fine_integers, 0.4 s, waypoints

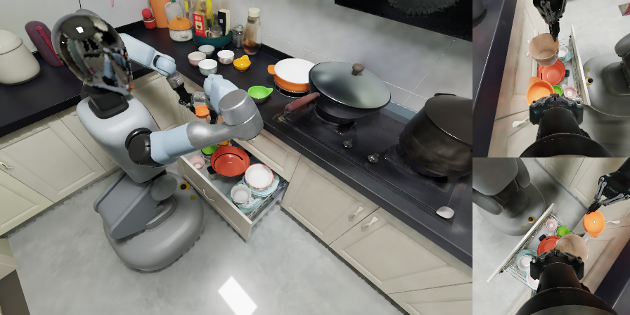R 371 -77 545, 5 18 -98, 76 63 15, 4. L 392 122 515, 16 -38 -91, -98 5 -20, 2. Camera -108 -725 1334, 43 43 -79, 72 -70 1
37103,-7693,54480,-13100,-28040,-2889,404,39197,12157,51500,19829,-21740,6013,197

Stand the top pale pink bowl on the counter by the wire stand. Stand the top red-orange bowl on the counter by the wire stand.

38068,-7854,64193,-14234,-28027,-3356,0,39564,13162,62244,19170,-22511,6112,0
